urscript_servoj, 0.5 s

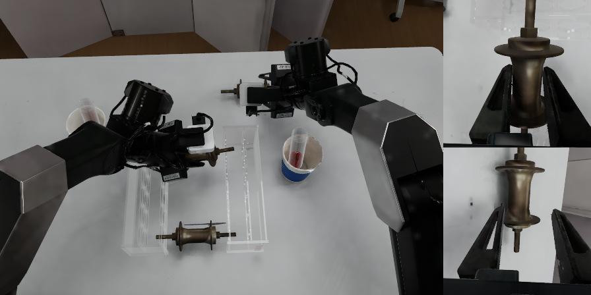R joints 16 142 -101 5 14 -76, 551 -133 71, 59 41 -69, 76 -2 64, 43. L joints -31 130 -88 15 -24 51, 392 10 88, 22 -60 -77, -97 -7 -22, 29. Camera 80 -22 755, 44 -2 -90, -4 -100 0
servoj([0.2843, 2.4809, -1.7564, 0.0814, 0.2496, -1.3216]) # right
rq_move(137) # right
servoj([-0.5465, 2.2763, -1.5404, 0.2531, -0.4260, 0.8881]) # left
rq_move(176) # left

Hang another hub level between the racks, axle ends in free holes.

servoj([0.2921, 2.5410, -1.7925, 0.0538, 0.2440, -1.3158]) # right
servoj([-0.5605, 2.3186, -1.6537, 0.4603, -0.2568, 0.9623]) # left
rq_move(255) # left
